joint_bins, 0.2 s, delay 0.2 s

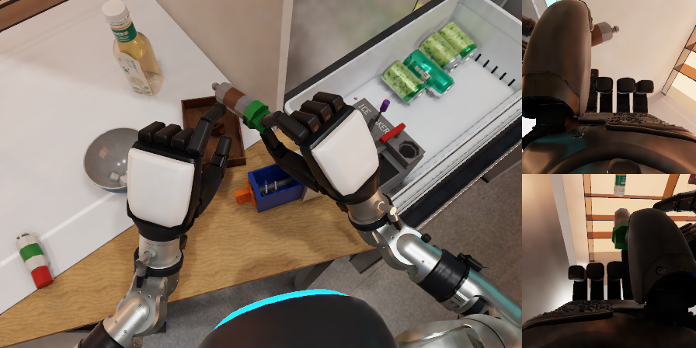R joints -7 -50 22 -27 -48 6 -48, 320 -51 212, 49 87 -5, 5 3 100, 10, tips -62 87 181, -67 116 186, -56 85 122, -74 95 117, -93 101 109. L joints -19 52 -39 -31 45 20 44, 332 9 210, 66 -75 -3, -7 -1 -100, 58, tips -25 -56 200, -27 -135 206, -29 -83 134, -49 -88 131, -70 -93 128. Camera 72 19 630, 40 -10 -91, -25 -97 0

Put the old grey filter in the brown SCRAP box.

128 128 128 128 128 128 128 0 128 128 128 128 128 128 128 128 128 128 128 128 128 128 128 120 120 124 131 130 133 119 151 128 128 128 128 128 128 128 128 128 128 128 128 128 128 128
